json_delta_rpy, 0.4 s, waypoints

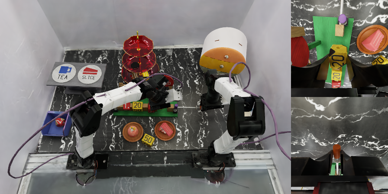R 262 -294 49, -2 -18 -98, -100 4 1, 20. L 264 -50 96, 15 -46 -87, -99 -4 -15, 44. Camera -189 3 940, 51 1 -86, -1 -100 -2

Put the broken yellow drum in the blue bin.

{"right": {"position": {"x": 0.1, "y": 0.0, "z": -0.2}, "rotation": {"roll": -0.1, "pitch": 0.0, "yaw": -0.1}, "grip": 0.09}, "left": {"position": {"x": -27.6, "y": 150.6, "z": 59.8}, "rotation": {"roll": -1.3, "pitch": 3.2, "yaw": 30.8}, "grip": 0.35}}
